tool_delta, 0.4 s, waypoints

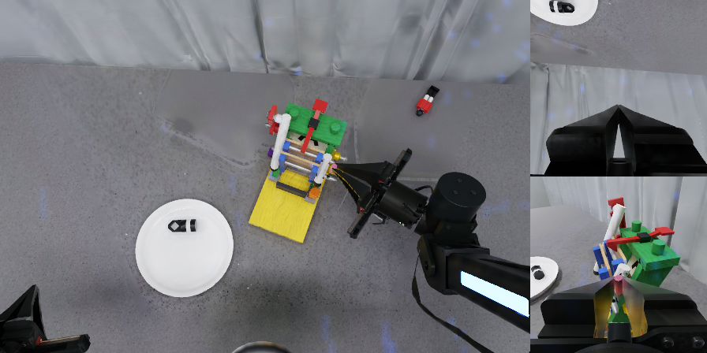R 126 613 209, -77 25 58, 60 0 80, 9. L -281 487 4, -12 59 80, -99 -1 -14, 0. Camera 768, 0 95 31, 100 0 0

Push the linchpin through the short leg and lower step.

R496494501501500503491 L500500500500500500501
